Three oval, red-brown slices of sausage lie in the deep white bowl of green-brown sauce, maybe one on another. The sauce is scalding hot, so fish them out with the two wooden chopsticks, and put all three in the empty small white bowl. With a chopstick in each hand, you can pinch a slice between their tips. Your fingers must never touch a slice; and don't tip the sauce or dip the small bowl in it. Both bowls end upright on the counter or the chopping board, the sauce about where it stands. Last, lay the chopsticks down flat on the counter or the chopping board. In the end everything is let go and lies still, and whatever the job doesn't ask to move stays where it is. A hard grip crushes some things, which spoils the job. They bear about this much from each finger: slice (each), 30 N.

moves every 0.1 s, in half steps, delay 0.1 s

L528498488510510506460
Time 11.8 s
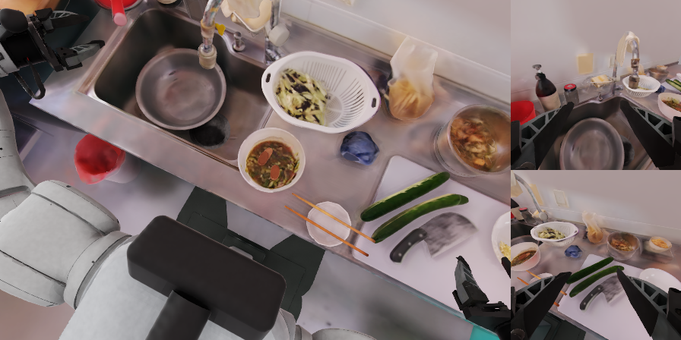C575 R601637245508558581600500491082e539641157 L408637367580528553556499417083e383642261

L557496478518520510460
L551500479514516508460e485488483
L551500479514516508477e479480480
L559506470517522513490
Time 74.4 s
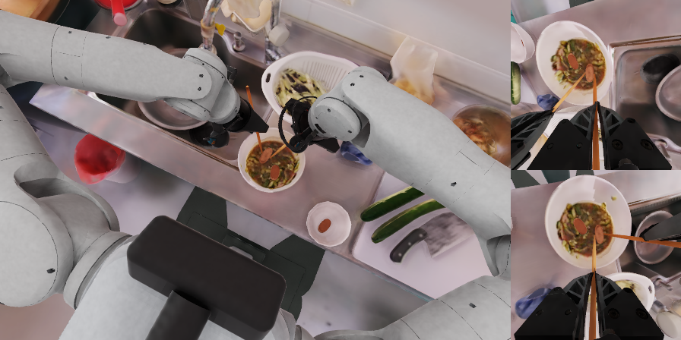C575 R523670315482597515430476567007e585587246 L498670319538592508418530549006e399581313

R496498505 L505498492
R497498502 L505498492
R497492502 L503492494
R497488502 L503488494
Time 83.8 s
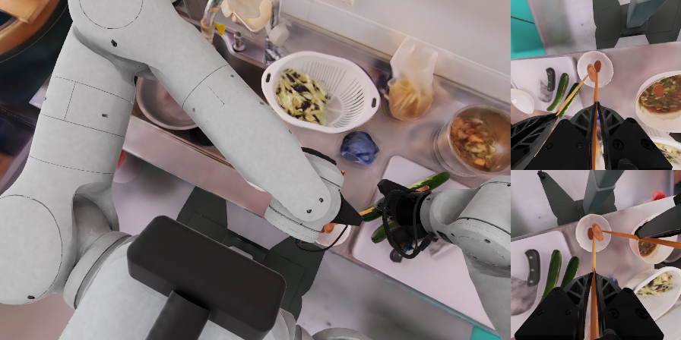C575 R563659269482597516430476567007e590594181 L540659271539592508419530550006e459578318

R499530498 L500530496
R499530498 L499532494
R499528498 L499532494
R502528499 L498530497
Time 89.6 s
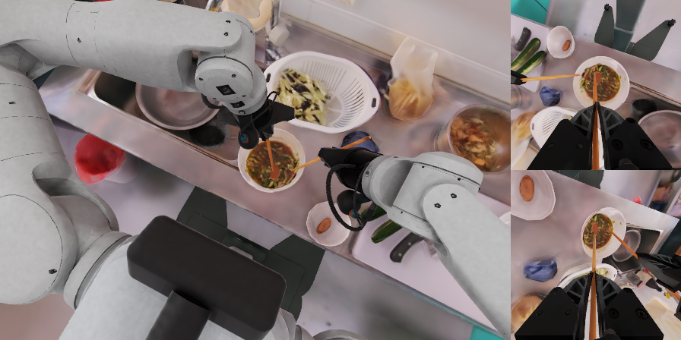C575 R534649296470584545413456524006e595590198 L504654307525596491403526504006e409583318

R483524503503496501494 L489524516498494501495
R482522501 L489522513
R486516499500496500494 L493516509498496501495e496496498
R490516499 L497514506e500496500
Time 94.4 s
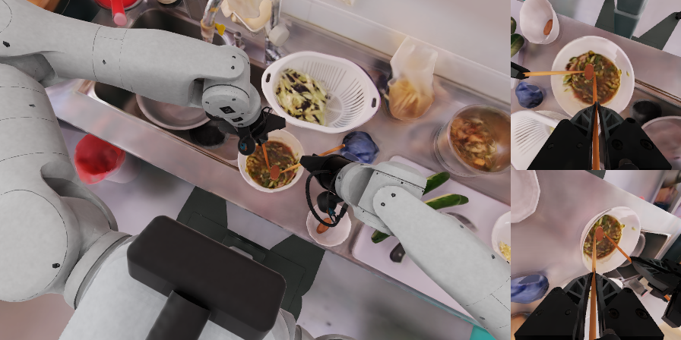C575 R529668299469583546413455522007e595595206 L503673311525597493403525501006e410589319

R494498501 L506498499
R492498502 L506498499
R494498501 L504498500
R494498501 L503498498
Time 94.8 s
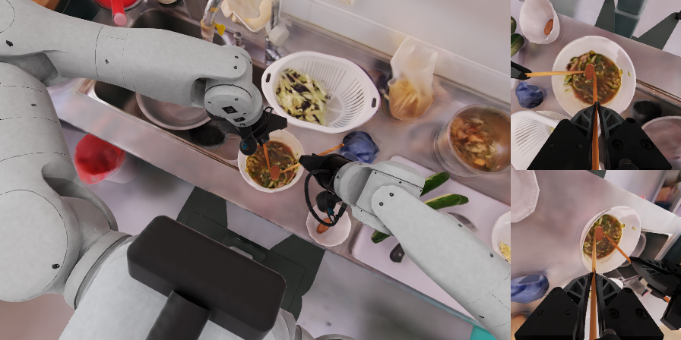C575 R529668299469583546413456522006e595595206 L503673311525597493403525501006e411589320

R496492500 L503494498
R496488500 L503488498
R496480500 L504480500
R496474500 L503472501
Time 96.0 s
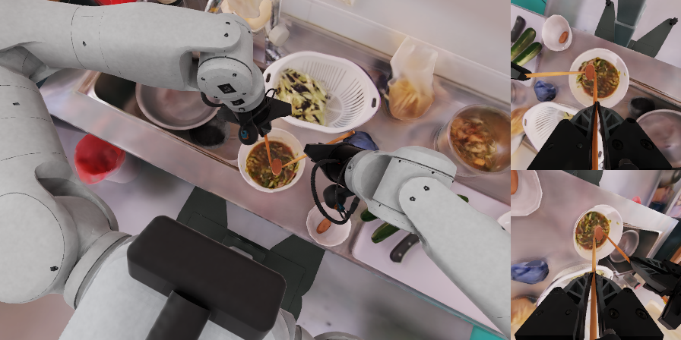C575 R528651299469583546413456522006e595591205 L503657311524597493403524501006e409585318

R497498499 L503496501
R497498499 L503496501
R496498498 L503496501
R496498498 L503496501
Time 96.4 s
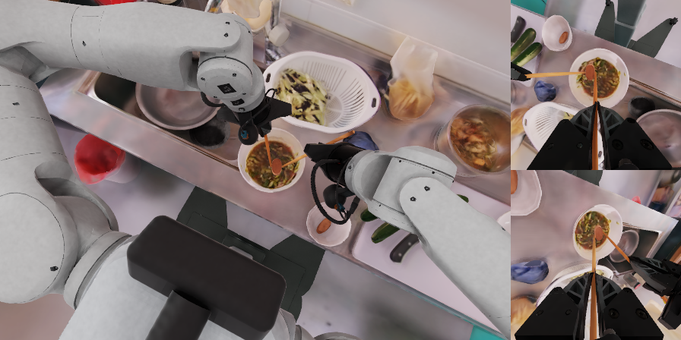C575 R528651299469583546413456522006e595592203 L504656311525597493403525501006e409585319

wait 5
R523474472 L525474476
R546450445 L550448452
R563434442 L566434438
R563432445 L565436436
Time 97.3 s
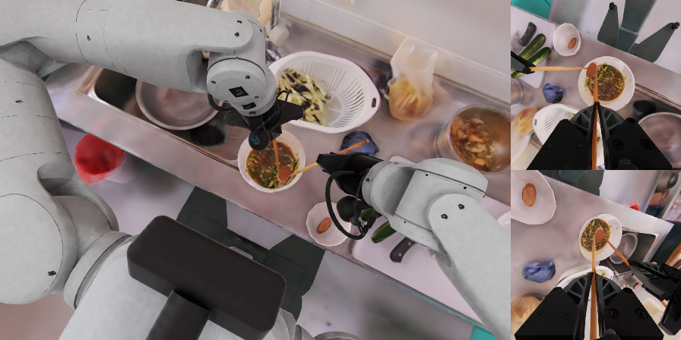C575 R535643289468584544413455521006e593592191 L511648303525597492403525500006e416581320

R546462464 L545468455
R528494481 L528502472
R517512485 L516518479
R516516484 L516520479
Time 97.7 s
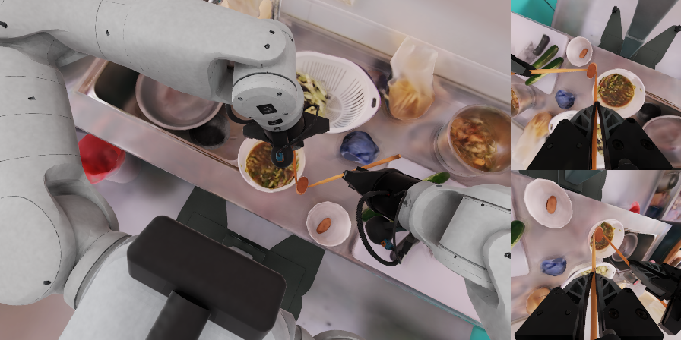C575 R542640283469583546413456521007e589593179 L519645296526596493403526501006e425578322

R517516481 L517520481
R517516481 L518520480e529492502
R518516483 L517520481e529492502
R517516481 L517518481
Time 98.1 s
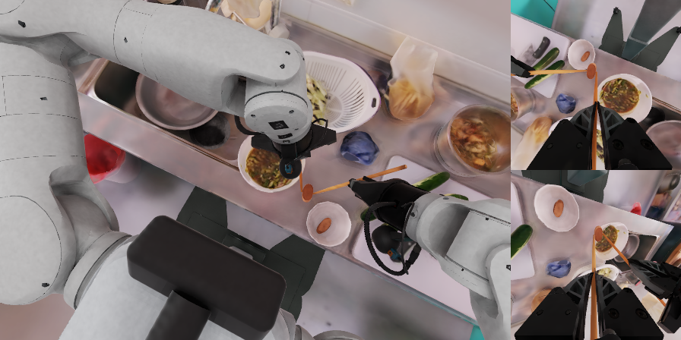C575 R546642280469583546413456521007e587595174 L522647293526596493403526501006e430578322

R509510488 L510512489
R509512488 L510514489
R514514485 L515516486
R517518481 L517520481
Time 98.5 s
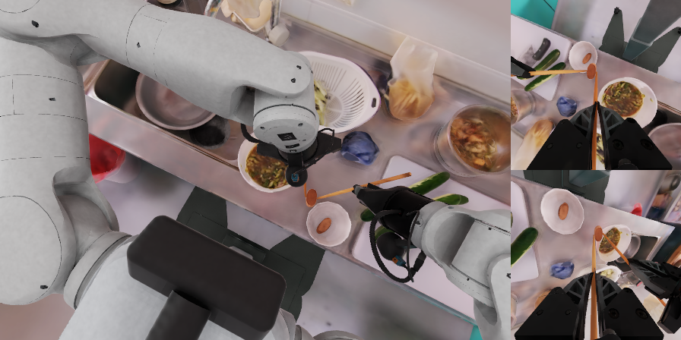C575 R548645277469583546413456521007e584595170 L524650290525596493403526501006e434578322

R517516481e484492477 L518520483
R518516480e484488477 L518520483
R519516482 L519518482
R519516482 L519518482
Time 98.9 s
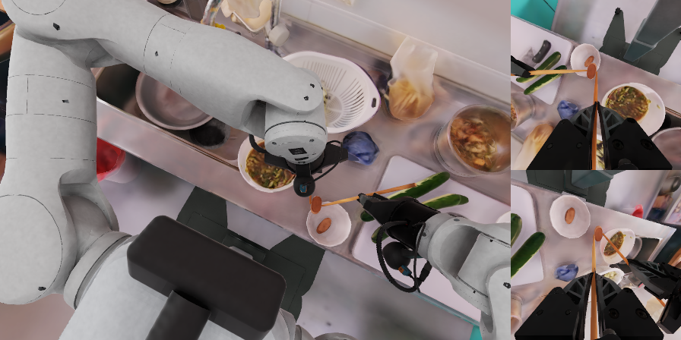C575 R552648274469583546413456521007e581595165 L528653286525596493403525501006e439579322

R518516483 L517518481
R512512488 L510514489
R510510489 L510512489
R513510487 L512514488
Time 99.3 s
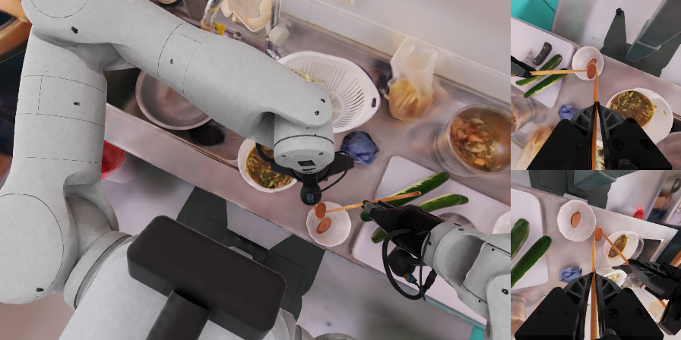C575 R554650271469583546413456521007e578595161 L531655283525596493403525501006e443580322

R513510487e491486489 L513516487
R513510490e493482492 L510514489
R512510488 L510512489
R513510490 L511512491
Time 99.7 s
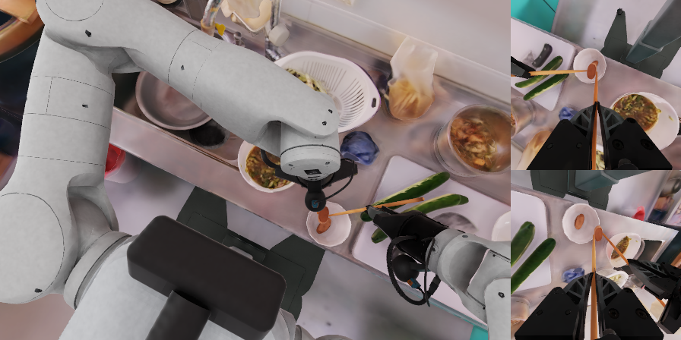C575 R557652268469583546413456521007e576593159 L533657281525596493403525501006e447581322

R511508491 L509512492
R509508492 L508510493
R508506493e496480498 L506510494
R508506493e496474498 L506510494e512516500
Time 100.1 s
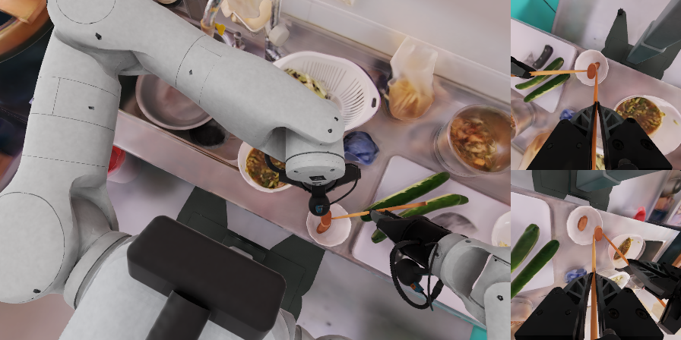C575 R558653267469583546413456521007e574593158 L535658279525596493403525501006e449582322

R507506491 L506508494e510516501
R508506493 L506506494
R507504496 L506506494
R507506496 L505506497
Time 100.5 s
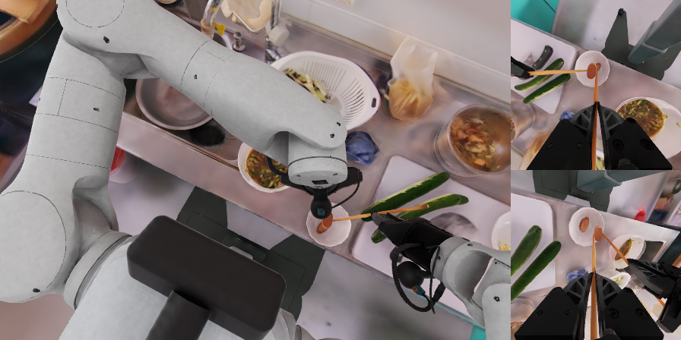C575 R559654266469583546413456521007e574589157 L536660278525597493403525501006e451584322

R506506494e499478503 L505506497
R506504494e499472503 L505506497
R506506494 L505506497
R505506497 L503506498
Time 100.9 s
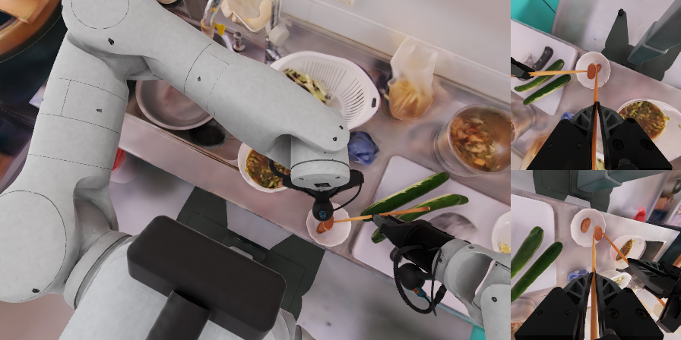C575 R560655265469583546413456521007e573586157 L537660277525596492403525501006e452584321

R505504497 L503506498
R504504495e499480503 L503506498
R506504494e499474503 L503508498
R506504494 L505508497
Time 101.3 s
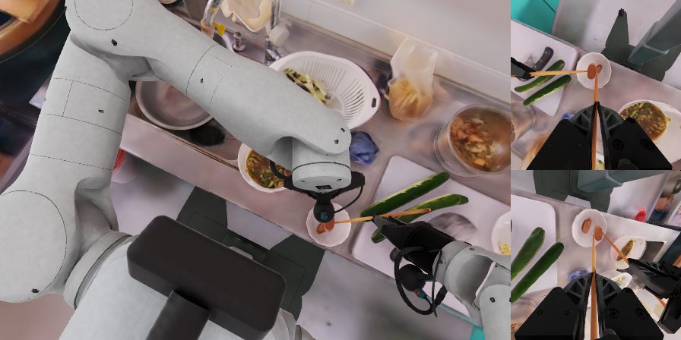C575 R561655264469583546413455521007e573585157 L537660277525596492403525501006e453585321

R507504496 L505506497
R505504497 L504506500
R503502498e500484504 L503504501
Re500486504 L500504500
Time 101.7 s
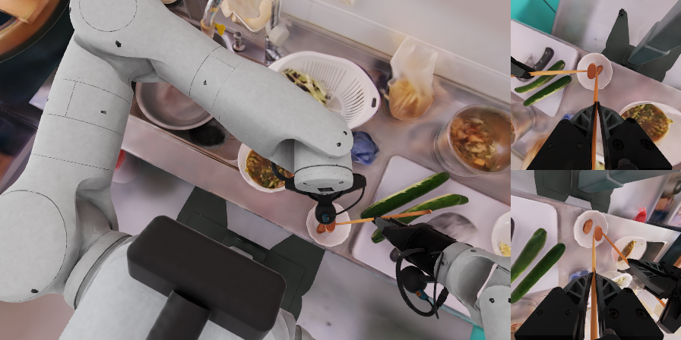C575 R561656264469583546413456521007e572583157 L538661276525596492403525501006e454585321

hold
hold
hold
hold
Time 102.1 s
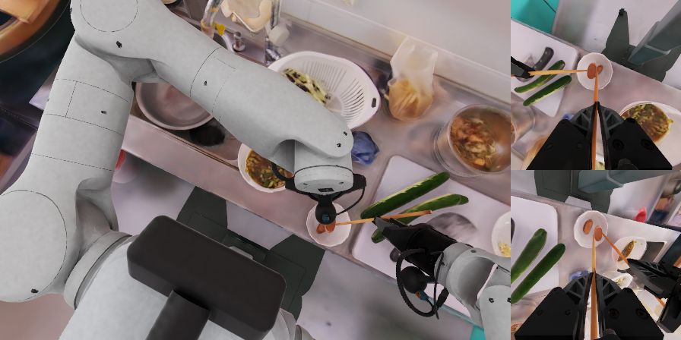C575 R561656263469583546413455521007e572581157 L538661276525596493403525501006e454585321

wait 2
R503514501 L501512502
R503524501 L503524501
R502530499 L501532497
R502530499e511486514 L501532497
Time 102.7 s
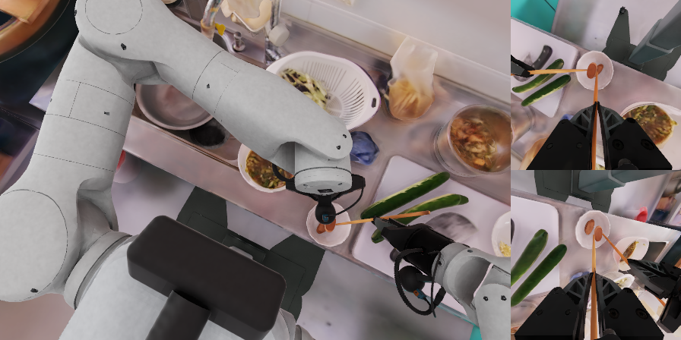C575 R562660263469583546413456522007e573581158 L539665276526596493403526501006e455587321

R500526500e511484514 L499526498
R499528498 L499526498
R500528500 L499528498
R499530498 L498530497
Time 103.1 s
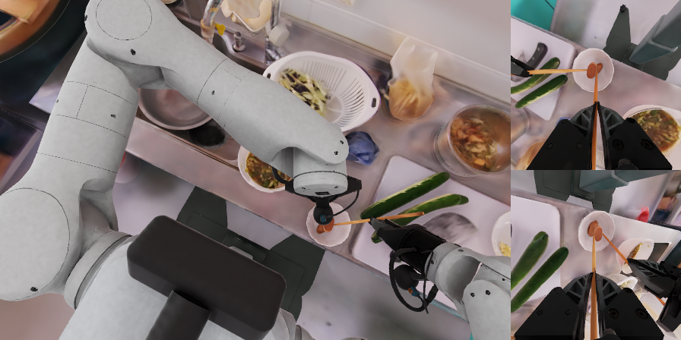C575 R562665263469583546413456522007e575580160 L539671276525596493403526501006e455590321

R499528498 L498528497
R497528499 L498526497
R502518499e510492513 L494516497
R508508498e505490509 L489506497
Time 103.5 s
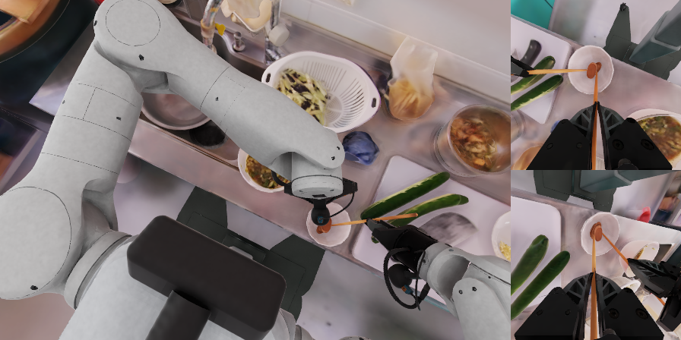C575 R562670263469583546413455522007e576580161 L539675276525597493403525501006e456592321

R510502497 L490500499
R512500497 L490502503
R512496497 L490498503e490508503
R512494497 L490494503
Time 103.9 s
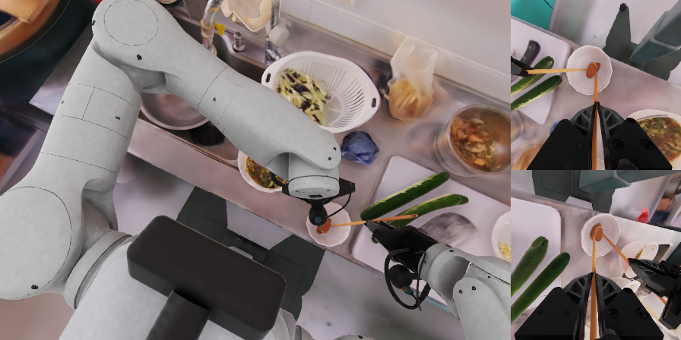C575 R562670263467583546414454521007e577579162 L538675276526596493403526501006e455592321

R512474500 L492476498
R510458501 L493462500
R503432505 L490434503
R498416508e477462488 L485418506
